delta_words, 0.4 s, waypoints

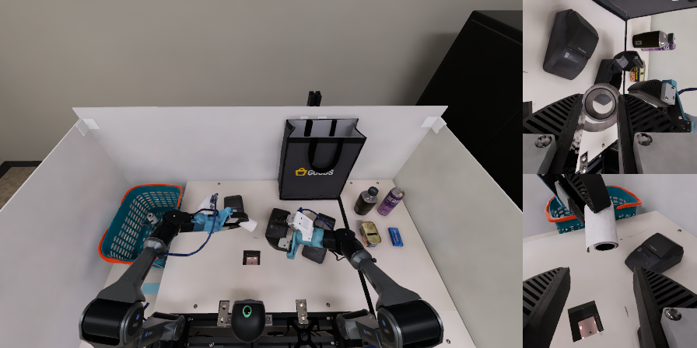R 39 719 348, -89 34 30, 34 6 94, 54. L -65 707 376, 81 50 31, 52 -85 1, 26. Camera 1063, 0 76 64, 100 0 0

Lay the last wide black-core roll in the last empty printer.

R right 0 tipaway 0 close 1 L right 14 up 14 near 4 cw 2 tipright 2 close 26
